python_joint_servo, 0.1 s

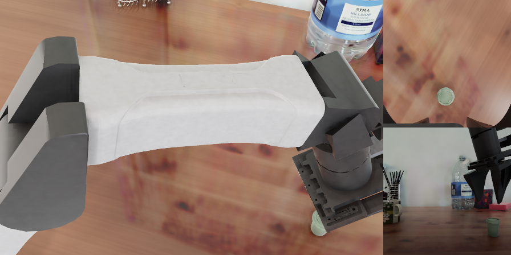R joints -59 127 114 -54 0 0, 250 -415 99, 20 -34 -92, -86 -51 0, 56. Camera -40 -319 621, 57 17 -80, 29 -96 0
arm.servo_j([-1.028, 2.211, 1.988, -0.946, 0.005, 0.003])
arm.gripper.move(0.056)

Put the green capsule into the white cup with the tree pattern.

arm.servo_j([-1.028, 2.215, 1.991, -0.943, 0.007, 0.007])
arm.gripper.move(0.058)
